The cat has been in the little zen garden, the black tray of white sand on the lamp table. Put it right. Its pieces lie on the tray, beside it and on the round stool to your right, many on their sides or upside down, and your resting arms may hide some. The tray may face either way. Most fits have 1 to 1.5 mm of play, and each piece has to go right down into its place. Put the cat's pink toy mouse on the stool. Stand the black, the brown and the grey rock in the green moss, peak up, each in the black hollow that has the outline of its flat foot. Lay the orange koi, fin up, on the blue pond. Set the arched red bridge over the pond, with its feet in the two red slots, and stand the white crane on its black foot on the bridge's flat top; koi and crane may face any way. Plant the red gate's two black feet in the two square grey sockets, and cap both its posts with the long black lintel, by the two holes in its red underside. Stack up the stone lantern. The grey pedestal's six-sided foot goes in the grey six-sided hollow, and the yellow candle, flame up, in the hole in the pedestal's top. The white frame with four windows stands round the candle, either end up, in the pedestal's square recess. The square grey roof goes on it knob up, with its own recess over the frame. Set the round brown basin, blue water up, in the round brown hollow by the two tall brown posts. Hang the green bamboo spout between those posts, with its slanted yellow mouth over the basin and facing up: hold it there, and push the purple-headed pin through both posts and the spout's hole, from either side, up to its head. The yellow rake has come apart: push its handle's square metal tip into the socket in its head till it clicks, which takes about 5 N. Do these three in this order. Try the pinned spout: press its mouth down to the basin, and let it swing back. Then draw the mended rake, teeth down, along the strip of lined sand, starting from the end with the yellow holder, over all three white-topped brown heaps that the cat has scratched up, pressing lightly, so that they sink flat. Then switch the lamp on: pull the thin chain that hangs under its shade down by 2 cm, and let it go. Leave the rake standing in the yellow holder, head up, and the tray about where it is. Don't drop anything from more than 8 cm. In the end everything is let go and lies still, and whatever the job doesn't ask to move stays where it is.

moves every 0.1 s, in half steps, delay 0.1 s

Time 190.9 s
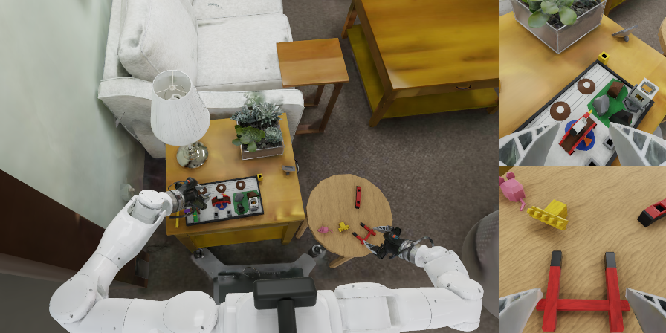C566 R625853326448571546566500575073e634733258 L460803357549573547577488437040e399720252

R470526530
R480518520
R487510515
R495504506
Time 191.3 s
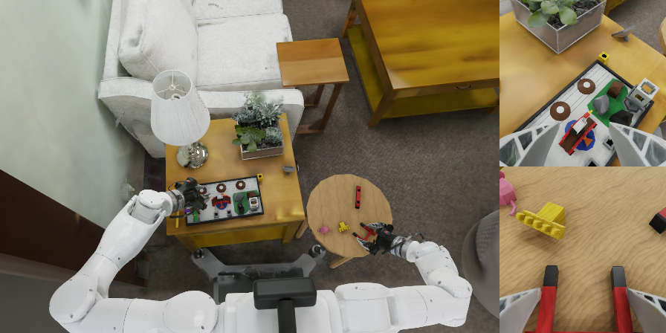C566 R620858330446571546566501575073e632739260 L460803357549573547577488437040e399720252

R498502503
R500500500500502500481
R500500500500500500481
R501500498500500500489
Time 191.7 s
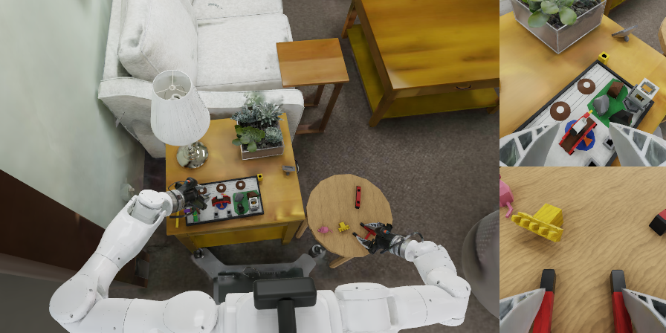C566 R620858331446570546566501575065e631740261 L460803357549573547577488437040e399720252

R503500500500500500490
R500500500500500500490
hold
R500492500
R500484500
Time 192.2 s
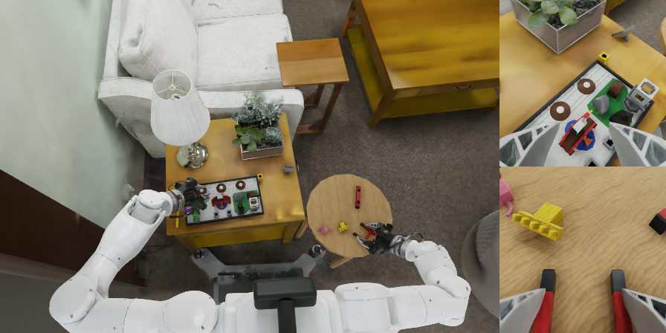C566 R620858331446571546566501575065e631739261 L460803357549573547577488437040e399720252

R503480500
R504480498
R504464498
R504450498
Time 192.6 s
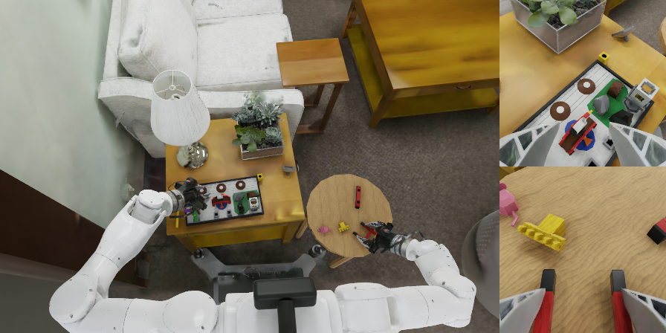C566 R619854331446570546566501575065e633735260 L460803357549573547577488437040e399720252

R508442499
R510440497
R508462499
R508486499
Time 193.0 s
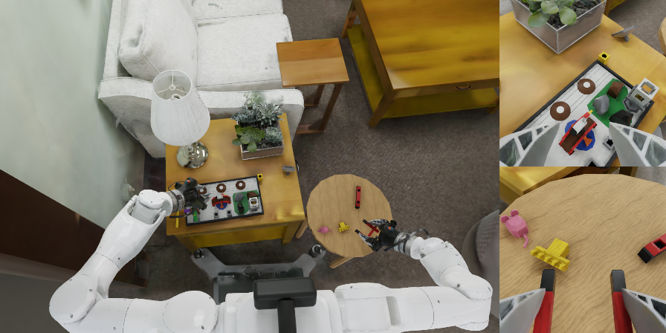C566 R619845331446570546566501575065e636726258 L460803357549573547577488437040e399720252

R503498500
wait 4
R478498503504492491490
R452498507510482483490
R415494507516470475490
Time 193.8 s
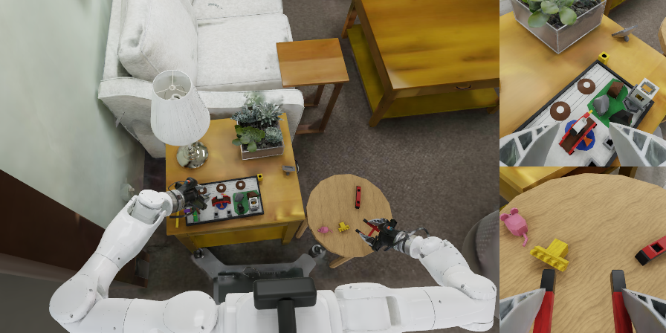C566 R617844331448572546563496578065e637722258 L460803357549573547577488437040e399720252

R397494512518464469490
R377490512519460467490
R375488518521460468490
R371486520522460469490
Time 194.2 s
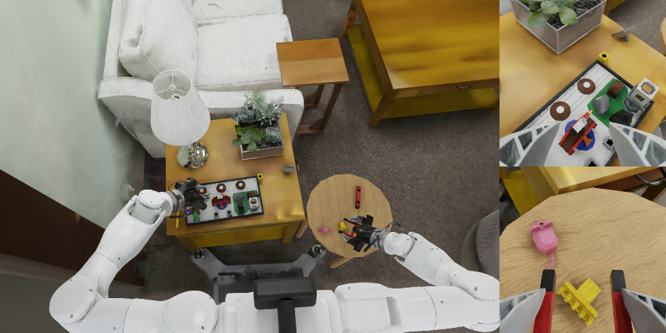C566 R598844333456579542538473589065e638719258 L460803357549573547577488437040e399720252

R370486521522460469490
R364488519521460471490
R362488523520460473490
R359488520520460473490
